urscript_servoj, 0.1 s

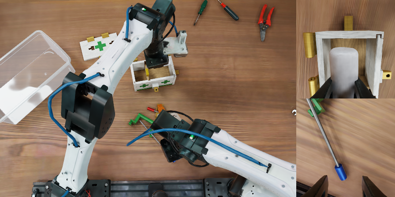R joints 55 80 47 -51 -3 32, 130 -56 73, 2 11 -99, 39 -92 -9, 37. L joints -31 134 124 -73 9 51, 407 -15 110, 4 -20 -98, -99 -16 0, 20. Camera 62 27 786, 31 0 -95, -2 -100 0
servoj([0.9621, 1.4011, 0.8127, -0.8895, -0.0446, 0.5537]) # right
rq_move(155) # right
servoj([-0.5430, 2.3364, 2.1639, -1.2713, 0.1596, 0.8838]) # left
rq_move(200) # left

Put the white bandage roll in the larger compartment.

servoj([1.0596, 1.3158, 0.7442, -0.8531, 0.0179, 0.4808]) # right
rq_move(154) # right
servoj([-0.5459, 2.3300, 2.1365, -1.2442, 0.1554, 0.8704]) # left
rq_move(214) # left
